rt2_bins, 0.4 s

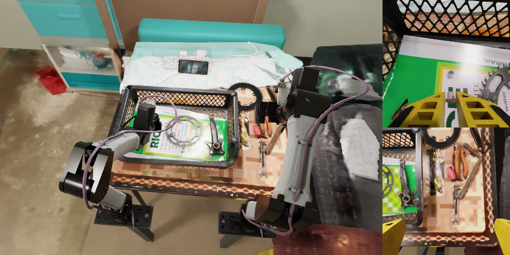R 278 -276 304, 49 -2 -87, 0 -100 2, 94. L 379 173 86, 76 3 -65, 8 -100 4, 11. Camera -167 -31 922, 53 3 -85, 7 -100 1

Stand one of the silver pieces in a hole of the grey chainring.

0 128 128 128 128 128 128 0 124 109 131 123 181 107 237
